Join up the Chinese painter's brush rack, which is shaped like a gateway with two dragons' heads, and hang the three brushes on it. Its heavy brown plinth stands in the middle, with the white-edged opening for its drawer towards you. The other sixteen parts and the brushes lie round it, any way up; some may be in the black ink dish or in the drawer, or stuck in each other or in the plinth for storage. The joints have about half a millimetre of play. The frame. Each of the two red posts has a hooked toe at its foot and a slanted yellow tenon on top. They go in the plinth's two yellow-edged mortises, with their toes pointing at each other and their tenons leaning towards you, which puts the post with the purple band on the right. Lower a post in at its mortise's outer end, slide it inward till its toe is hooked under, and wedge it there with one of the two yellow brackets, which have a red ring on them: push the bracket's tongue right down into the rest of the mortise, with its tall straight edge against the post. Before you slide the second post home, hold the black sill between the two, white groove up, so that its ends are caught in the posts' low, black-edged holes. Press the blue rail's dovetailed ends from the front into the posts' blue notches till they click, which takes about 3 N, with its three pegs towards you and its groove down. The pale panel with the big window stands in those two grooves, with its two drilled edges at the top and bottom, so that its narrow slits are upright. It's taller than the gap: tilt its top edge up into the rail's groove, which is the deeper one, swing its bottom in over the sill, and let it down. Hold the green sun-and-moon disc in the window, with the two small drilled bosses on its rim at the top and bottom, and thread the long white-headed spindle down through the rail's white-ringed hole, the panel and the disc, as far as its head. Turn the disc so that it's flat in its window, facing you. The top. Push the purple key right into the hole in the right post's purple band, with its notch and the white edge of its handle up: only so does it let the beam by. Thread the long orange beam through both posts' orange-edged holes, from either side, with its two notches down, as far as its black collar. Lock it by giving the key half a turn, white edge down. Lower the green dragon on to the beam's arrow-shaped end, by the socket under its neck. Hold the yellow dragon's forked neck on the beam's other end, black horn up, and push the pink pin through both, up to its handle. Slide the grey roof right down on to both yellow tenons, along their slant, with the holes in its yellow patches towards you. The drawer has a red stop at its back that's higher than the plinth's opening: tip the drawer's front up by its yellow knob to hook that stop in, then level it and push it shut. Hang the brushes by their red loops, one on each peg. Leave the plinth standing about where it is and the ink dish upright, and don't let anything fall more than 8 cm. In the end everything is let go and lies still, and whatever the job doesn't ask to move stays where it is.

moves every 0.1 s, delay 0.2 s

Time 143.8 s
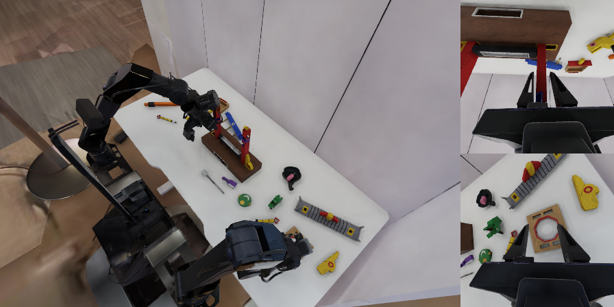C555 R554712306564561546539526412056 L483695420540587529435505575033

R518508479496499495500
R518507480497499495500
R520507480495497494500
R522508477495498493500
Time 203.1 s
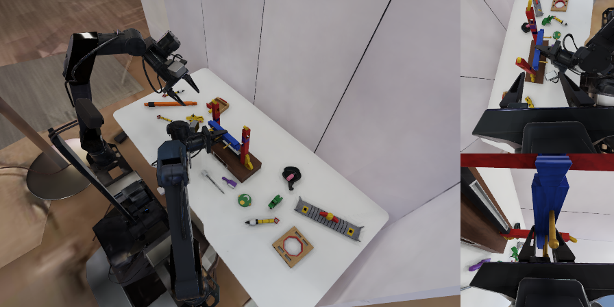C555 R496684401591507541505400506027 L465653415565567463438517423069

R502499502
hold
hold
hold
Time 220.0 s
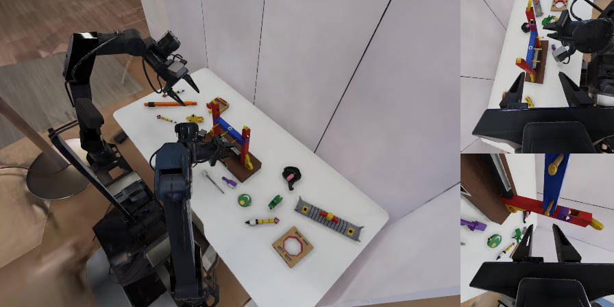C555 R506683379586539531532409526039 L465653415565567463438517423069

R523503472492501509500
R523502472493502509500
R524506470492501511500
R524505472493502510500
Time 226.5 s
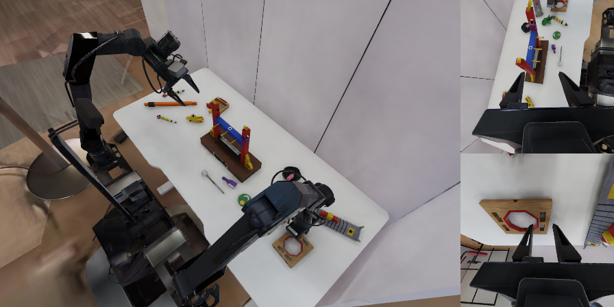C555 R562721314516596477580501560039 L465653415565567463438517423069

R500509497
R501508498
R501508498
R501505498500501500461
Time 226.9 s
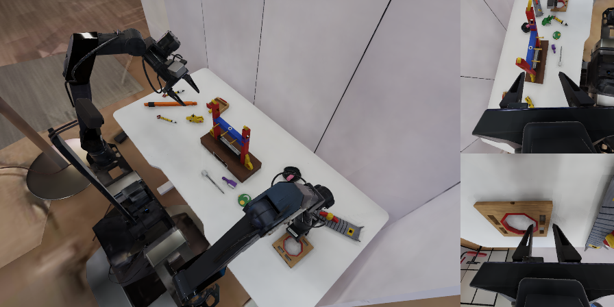C555 R563724314516596477580501560039 L465653415565567463438517423069

R500503498500501500461
R500501499500500500475
R500501499500500500476
R500501499500501500476
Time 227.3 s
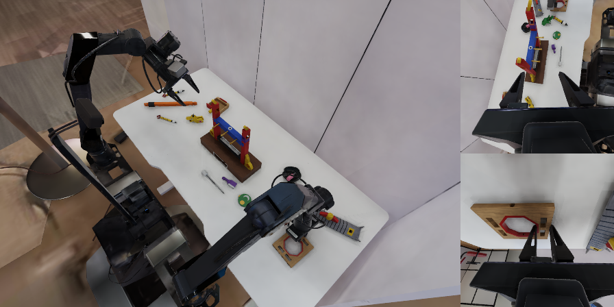C555 R563725314516596477580501560025 L465653415565567463438517423069

R500501499500501500476
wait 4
R500487501 L498497502
R499473503501501499490 L496494504500500499500
R492467512505504498490 L496507504
R486466521510506497490 L497521504
R487477516507504498490 L496522502
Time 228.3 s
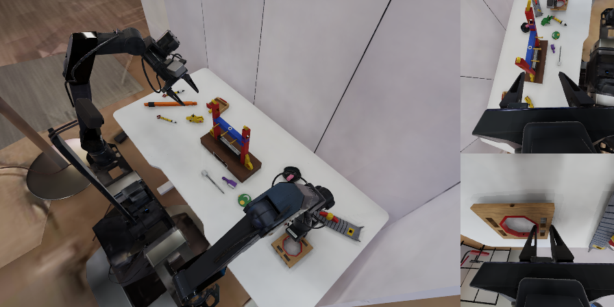C555 R561720313514597478583500555025 L465652416566566463439519423069

R485481516507504498490 L499526500
R482482519510507498490 L503532499
R482483519510505498490 L502534497499499502500
R481479522511506497490 L505531495
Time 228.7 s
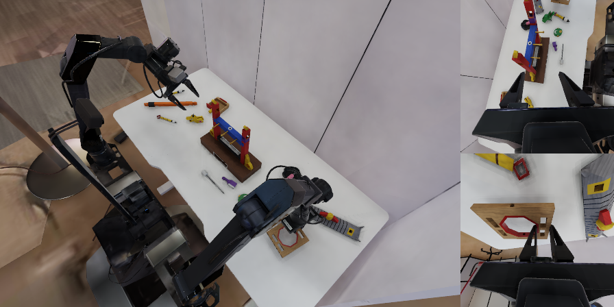C555 R555713320514598488589493546025 L465662416566565464439519423069

R477480524512509498490 L509528493
R482484518509505498490 L507521495
R482485519509505498490 L502511498
R478485523512509498490 L500503500
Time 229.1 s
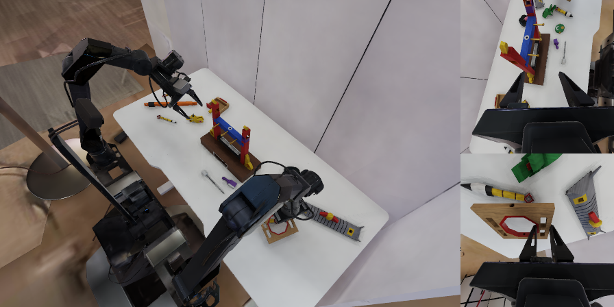C555 R548707327516599501592485535025 L467671414566566463439518423069

R482487518509504498490
R481486518509504497490
R477486523512509498490
R472485528515510498490
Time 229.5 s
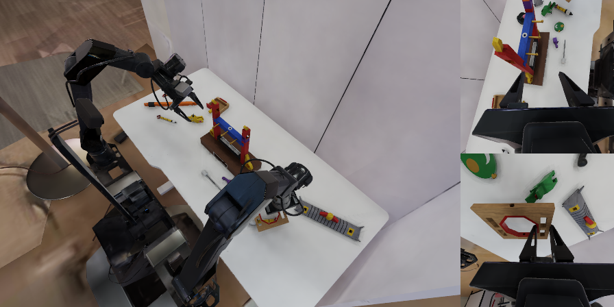C555 R542704333518598511596480520025 L467672414565566463439517423069

R471485529515509497490
R472487528514509497490
R472488528514509497490
R472489528515510497490
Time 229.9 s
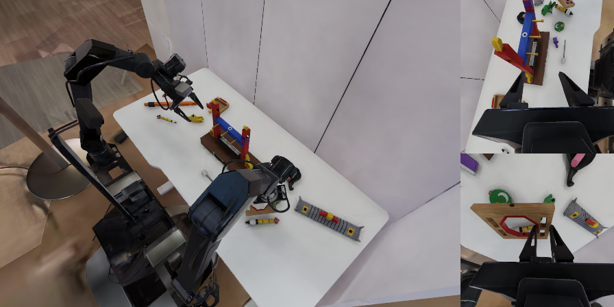C555 R533700344524593527597476498025 L467672414565566463439517423069

R471490528515509497490
R471492528515509497490
R472493528514509497490
R471495529514509497490
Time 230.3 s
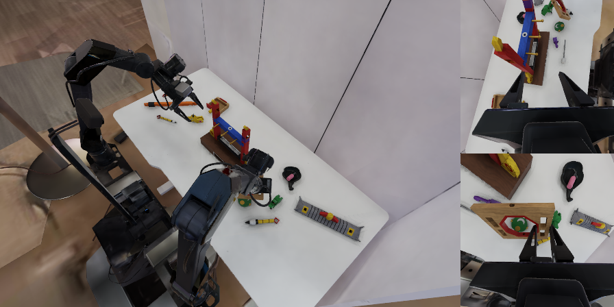C555 R523697354533585540594475476025 L467672414565566463439517423069

R471496530514509498490
R471498530514509498490
R473499530514509498490
R472502531514509498490
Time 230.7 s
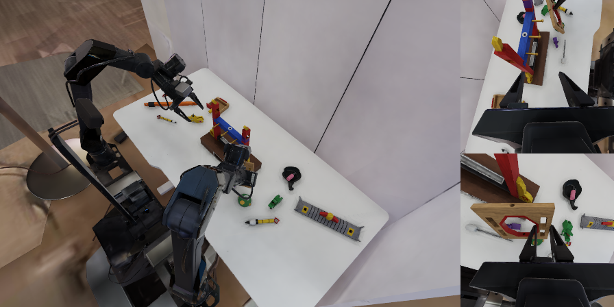C555 R514696365543575550587479455025 L467672414565566463439517423069

R473502531514509498490
R473503533514509498490
R476503533513509498490
R483501524509504498490
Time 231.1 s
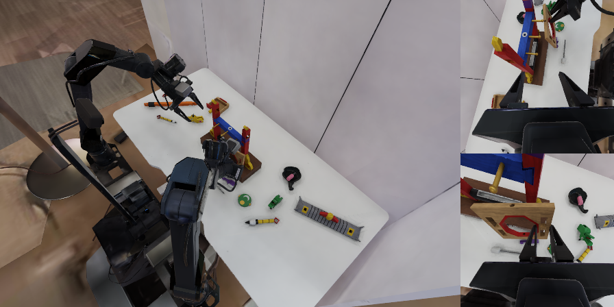C555 R506697376554563555577488438025 L467672414565566463439517423069

R487501522508503498490
R490500521508506499490
R489500523508505499490
R489501519506503499490
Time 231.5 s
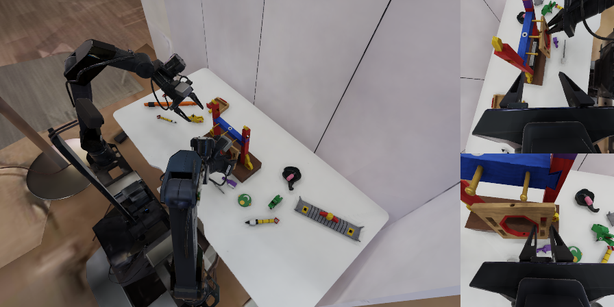C555 R502698384561556557571494430025 L467672414565566463439517423069

R493499512504501499490
R497498510503501499490
R500497510503501499490
R501496511504501500490
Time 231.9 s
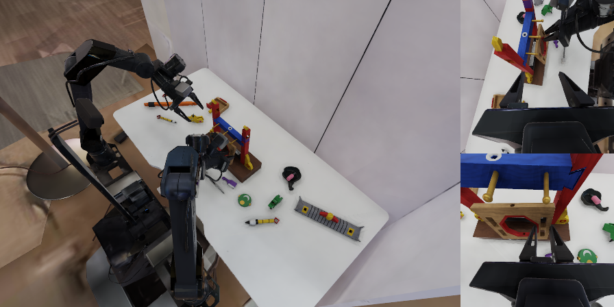C555 R500700388563553557568497427025 L467672414565566463439517423069

R501497510503501500490
R502497510503501500490
R502497510503502499490
R501497508
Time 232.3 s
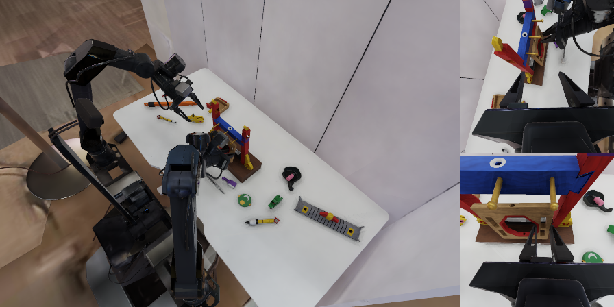C555 R500701391564551558567499426025 L467672414565566463439517423069

R499496505
R499495503
R499495503
R498495503
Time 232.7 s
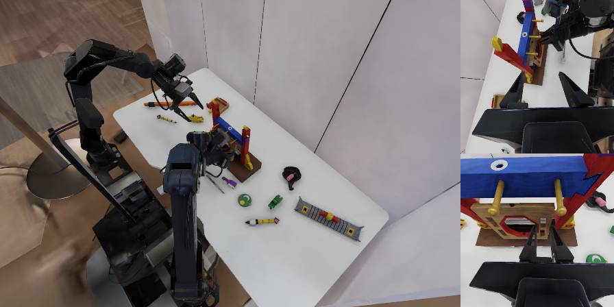C555 R501701393565550557566499425025 L467672414565566463439517423069

R499495503
R499497501
R499498501
hold
hold
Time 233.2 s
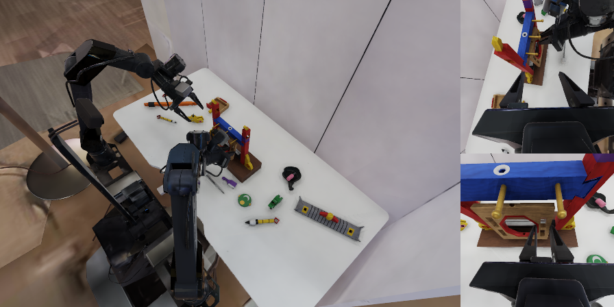C555 R501700393565549557566500425025 L467672414565566463439517423069

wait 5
R503500502
R505501503499499501490
R504501503
R506500503
R506501504
R505501503
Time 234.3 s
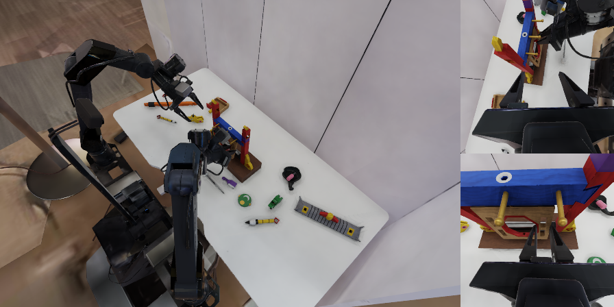C555 R502700395565550558567500425025 L467672414565566463439517423069

R503501502
hold
hold
hold
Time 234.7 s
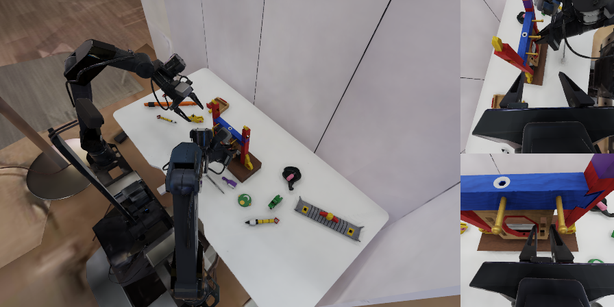C555 R503700396565550558567500425025 L467672414565566463439517423069

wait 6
R501498500
R502497500501499499490
R503495500
R502494499501501499490
R501495499501501498490
